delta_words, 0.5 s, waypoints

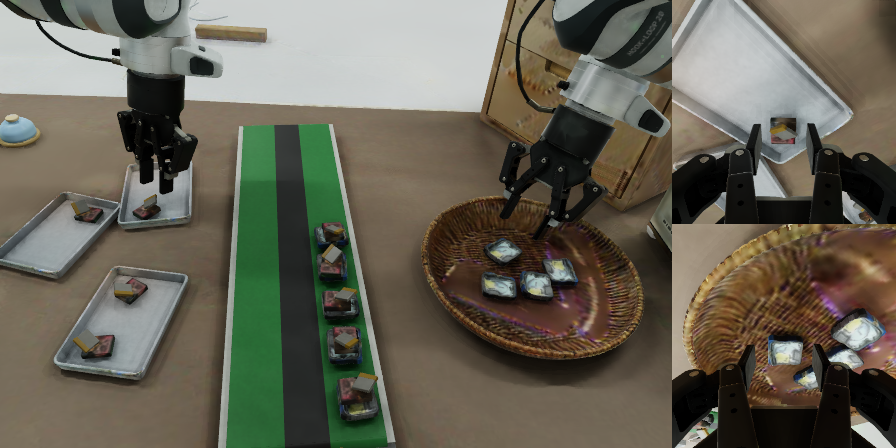R 276 462 544, -33 91 -26, 62 0 -78, 52. L -252 468 625, -13 97 -20, 82 0 -57, 40. Camera 516, 2 66 75, 100 -3 0

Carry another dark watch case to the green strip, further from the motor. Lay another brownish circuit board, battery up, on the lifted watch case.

R left 11 down 29 near 9 tipaway 0 close 1 L left 5 down 31 near 7 open 1
